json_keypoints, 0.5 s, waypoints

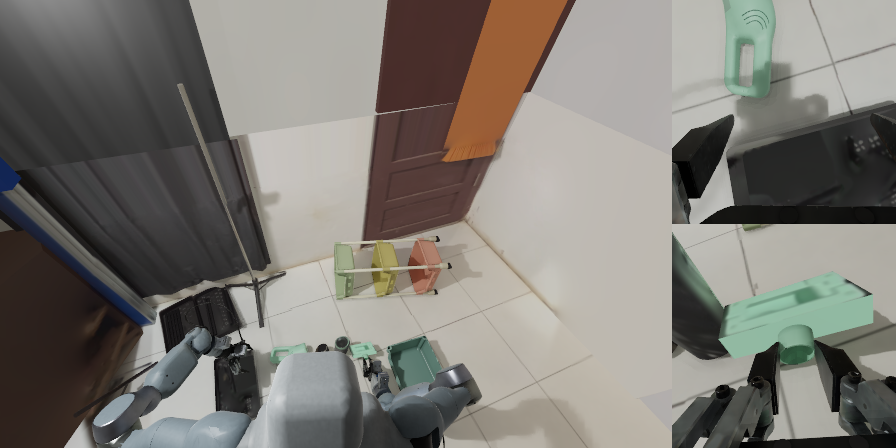R 385 -218 72, 82 15 -56, 5 -98 -18, 26. L 366 334 202, 0 -51 -86, -100 0 0, 97. Camera -81 -24 1550, 70 -5 -72, -6 -100 1
{"right": {"points": [287.4, -235.7, 139.2, 384.0, -195.2, 76.3, 386.5, -240.7, 67.9]}, "left": {"points": [365.9, 395.3, 304.9, 307.3, 334.0, 201.7, 424.7, 333.6, 202.0]}}

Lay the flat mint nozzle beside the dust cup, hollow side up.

{"right": {"points": [285.9, -239.5, 87.0, 396.7, -219.0, 44.5, 396.6, -238.3, 39.6]}, "left": {"points": [366.2, 395.3, 305.2, 308.4, 333.8, 201.7, 425.7, 334.8, 202.0]}}
